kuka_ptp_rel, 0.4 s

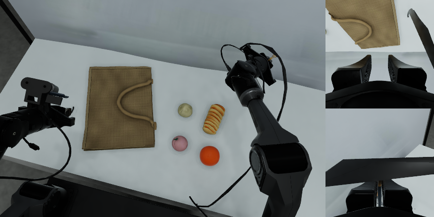R joints 15 123 -100 -69 50 -72, 571 -269 270, 71 -51 -49, -67 -71 -23, 6. L joints 0 50 -42 0 51 0, 227 302 312, 59 -1 -81, 0 100 -1, 27. Camera 25 -40 909, 42 10 -90, 23 -97 0

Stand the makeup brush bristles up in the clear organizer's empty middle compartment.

R: PTP_REL {A1 -0.94, A2 7.06, A3 -6.41, A4 -6.01, A5 2.13, A6 0.16}
R: GRIP(0.0)
L: GRIP(27.8)
